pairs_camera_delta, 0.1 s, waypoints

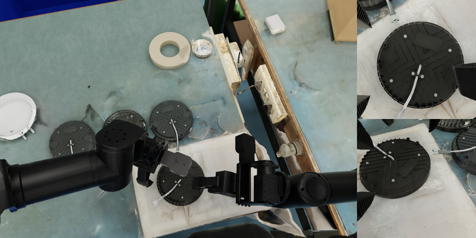R 66 198 806, -58 23 78, 80 30 51, 62. L -67 151 861, 11 41 90, -40 85 -34, 94. Camera 889, 0 -37 -93

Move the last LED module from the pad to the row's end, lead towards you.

R: position x=+0 y=+4 z=-1 rotation rx=+0.0 ry=-0.1 rz=+0.2 grip=-1 | L: position x=+0 y=+2 z=-1 rotation rx=+0.0 ry=-0.2 rz=-0.5
